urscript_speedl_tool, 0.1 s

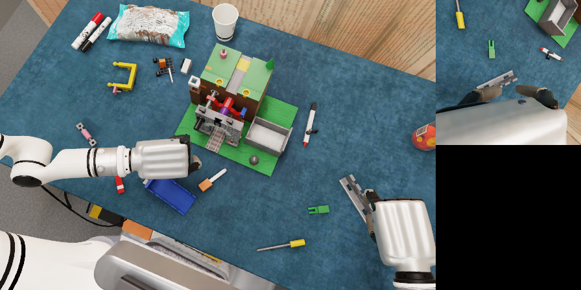R 298 582 47, -5 93 37, -13 -38 92, 20, tips -4 75 124, -2 120 131, -9 86 77, -27 86 72, -46 90 69. L -74 654 174, 33 87 38, 94 -28 -19, 28, tips -2 71 134, 0 122 141, 10 86 85, 28 87 81, 46 93 78. Camera 767, 0 95 30, 100 0 0

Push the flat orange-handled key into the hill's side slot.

speedl(in_tool([0.000, 0.000, 0.000, 0.00, 0.00, 0.00]), a=5) # right
rq_move(184) # right
set_thumb([0.000, 0.000, 0.000]) # right
set_index([0.000, 0.000, 0.000]) # right
set_middle([0.000, 0.000, 0.000]) # right
set_ring([0.000, 0.000, 0.000]) # right
set_little([0.000, 0.000, 0.000]) # right
speedl(in_tool([-0.140, 0.025, 0.025, -0.20, 0.36, 0.91]), a=5) # left
rq_move(161) # left
set_thumb([0.000, 0.000, 0.000]) # left
set_index([0.000, 0.000, 0.000]) # left
set_middle([0.000, 0.000, 0.000]) # left
set_ring([0.000, 0.000, 0.000]) # left
set_little([0.000, 0.000, 0.000]) # left
